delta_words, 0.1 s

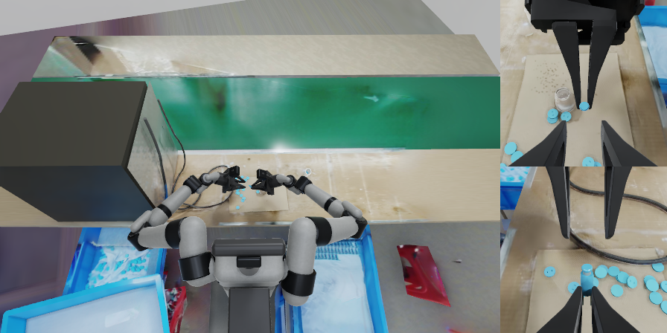R 16 1218 616, -87 50 -1, -2 -1 100, 7. L -32 1189 616, 87 50 2, 2 0 -100, 25. Camera 1337, 0 86 51, 100 0 0

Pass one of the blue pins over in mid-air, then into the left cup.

R right 1 near 1 tipaway 0 close 7 L right 2 tipaway 0 open 1
